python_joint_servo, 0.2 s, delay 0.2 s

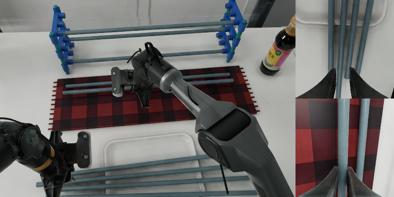R joints 36 147 -129 -7 58 -57, 491 13 37, 34 8 -94, 94 7 34, 12. L joints -20 78 -39 -14 51 68, 196 187 98, 2 -16 -99, -99 -13 0, 19. Camera 11 12 717, 54 -3 -84, -3 -100 1
right.servo_j([0.625, 2.570, -2.259, -0.122, 1.019, -0.994])
right.gripper.move(0.012)
left.servo_j([-0.346, 1.367, -0.682, -0.238, 0.899, 1.191])
left.gripper.move(0.019)

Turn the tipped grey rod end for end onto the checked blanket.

right.servo_j([0.622, 2.574, -2.240, -0.137, 0.993, -0.987])
right.gripper.move(0.000)
left.servo_j([-0.354, 1.386, -0.680, -0.224, 0.900, 1.194])
left.gripper.move(0.018)
